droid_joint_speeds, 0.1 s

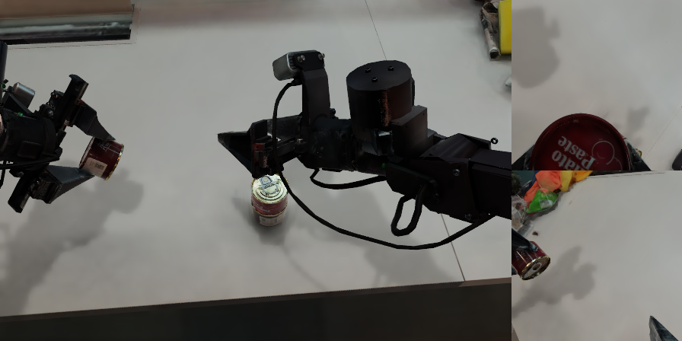R joints 35 81 45 13 -21 22, 313 -3 172, 48 80 -37, 62 -60 -50, 87. L joints -7 76 60 -43 22 -59, 315 197 138, 38 -44 -81, 61 -54 58, 52. Camera -42 9 609, 56 -3 -83, -6 -100 0

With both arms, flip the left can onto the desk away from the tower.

[0.04, -0.29, 0.07, -0.95, 0.28, -0.54, 0.00, -0.28, -0.34, -0.40, 0.11, -0.67, 0.30, 0.54]
